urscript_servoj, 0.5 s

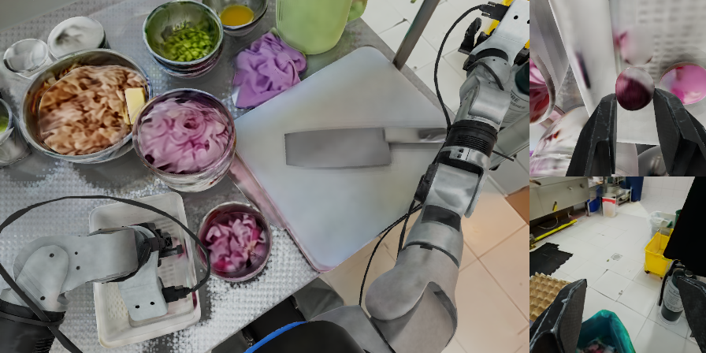R joints -40 -65 -44 60 14 22 -1, 250 -623 154, 47 -86 -18, -88 -48 0, 62. L joints -108 58 -84 3 8 -61 -67, 276 70 86, 19 -14 -97, 40 92 -5, 22. Camera 103 -11 618, 30 -21 -93, -57 -82 0
servoj([-0.6914, -1.1401, -0.7749, 1.0438, 0.2498, 0.3861, -0.0218]) # right
rq_move(64) # right
servoj([-1.8797, 1.0134, -1.4676, 0.0468, 0.1420, -1.0718, -1.1760]) # left
rq_move(186) # left

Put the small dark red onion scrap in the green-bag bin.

servoj([-0.6914, -1.1401, -0.7739, 1.0438, 0.2498, 0.3848, -0.0218]) # right
servoj([-1.9481, 1.0178, -1.4950, 0.0806, 0.0360, -1.1059, -1.2296]) # left
rq_move(206) # left
